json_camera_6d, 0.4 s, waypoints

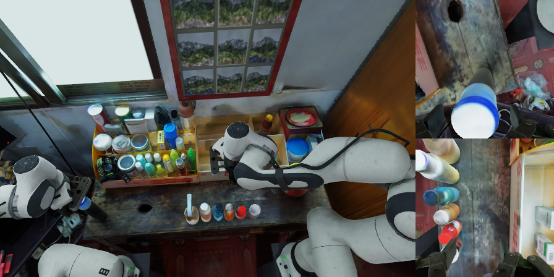R 103 170 1019, 2 55 83, -7 -83 55, 62. L -534 269 989, 2 56 83, -19 81 -55, 88. Camera 1179, -2 -55 -83
{"right": {"position": [0.103, 0.170, 1.019], "rotation": [-0.997, 0.069, -0.019, -0.068, -0.832, 0.550], "gripper": 0.062}, "left": {"position": [-0.534, 0.269, 0.989], "rotation": [0.981, 0.151, -0.122, -0.193, 0.814, -0.548], "gripper": 0.088}}

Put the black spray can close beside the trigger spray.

{"right": {"position": [0.103, 0.170, 1.019], "rotation": [-0.997, 0.079, -0.009, -0.071, -0.833, 0.548], "gripper": 0.062}, "left": {"position": [-0.532, 0.271, 0.991], "rotation": [0.981, 0.151, -0.126, -0.195, 0.821, -0.536], "gripper": 0.084}}
